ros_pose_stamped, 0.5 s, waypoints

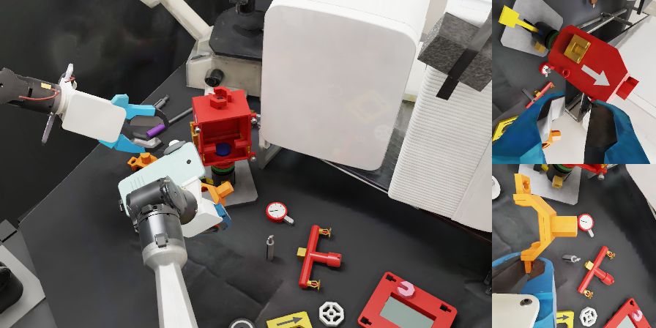R 286 -109 191, 56 6 -82, 71 -54 45, 6. L 361 78 260, 62 -55 -56, 69 4 73, 31. Camera -191 -482 1119, 53 34 -78, 54 -84 0
right_pose: {position: {x: 0.2857, y: -0.1089, z: 0.1911}, orientation: {x: 0.835, y: 0.462, z: 0.273, w: 0.118}}
right_gripper: {position: 0.0063}
left_pose: {position: {x: 0.3607, y: 0.0784, z: 0.2600}, orientation: {x: 0.688, y: 0.553, z: 0.081, w: 0.463}}
left_gripper: {position: 0.0312}

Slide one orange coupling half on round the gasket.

right_pose: {position: {x: 0.3009, y: -0.1055, z: 0.2108}, orientation: {x: 0.759, y: 0.548, z: 0.319, w: 0.151}}
right_gripper: {position: 0.0000}
left_pose: {position: {x: 0.3220, y: 0.0400, z: 0.2769}, orientation: {x: 0.743, y: 0.497, z: 0.088, w: 0.440}}
left_gripper: {position: 0.0309}
